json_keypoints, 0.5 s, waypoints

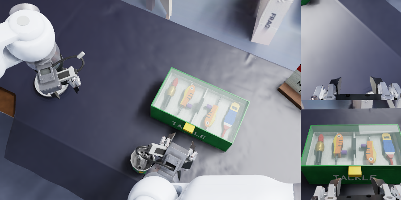R 422 -4 175, 69 -4 -72, -6 -100 0, 51. L 414 339 201, 1 0 -100, -64 77 -1, 49. Camera 170 -13 1026, 35 15 -92, 38 -92 0
{"right": {"points": [339.2, 0.8, 261.6, 424.6, 31.2, 175.3, 420.0, -40.0, 175.1]}, "left": {"points": [412.5, 338.6, 321.2, 391.3, 365.0, 201.0, 435.7, 312.1, 201.4]}}

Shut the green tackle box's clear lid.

{"done": true}
